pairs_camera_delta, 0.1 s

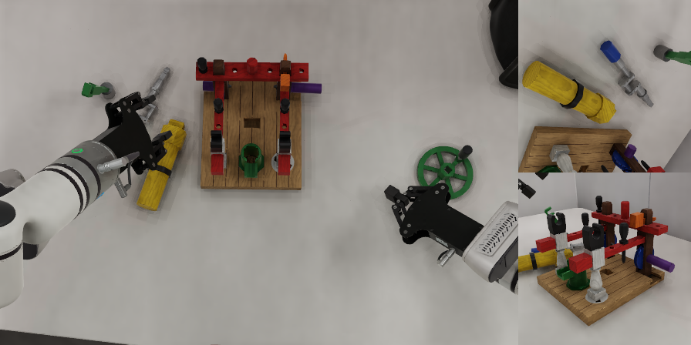R 184 30 1000, -67 -45 59, 66 -72 21, 0. L -133 -64 904, 31 -40 86, -38 -88 -28, 43. Camera 1018, 0 -28 -96

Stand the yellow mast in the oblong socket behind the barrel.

R: rotation rx=-0.1 ry=+0.0 rz=-0.1 | L: position x=-20 y=+14 z=+0 rotation rx=+6.8 ry=-6.6 rz=+13.0 grip=+1
